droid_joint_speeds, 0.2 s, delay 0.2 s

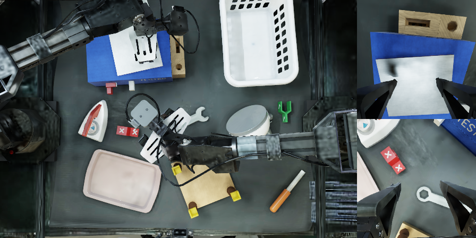R joints 5 23 -1 -26 45 64, 12 72 98, 27 42 -87, 74 -66 -9, 64. L joints 33 21 -4 0 74 23, 239 100 107, 0 0 -100, -99 -15 0, 63. Camera 0 -2 857, 4 1 -100, 0 -100 -1

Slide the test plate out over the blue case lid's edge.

[0.00, 0.00, 0.00, 0.00, 0.00, 0.00, 0.00, 0.00, 0.14, -0.13, 0.00, -0.01, -0.06, 0.01]
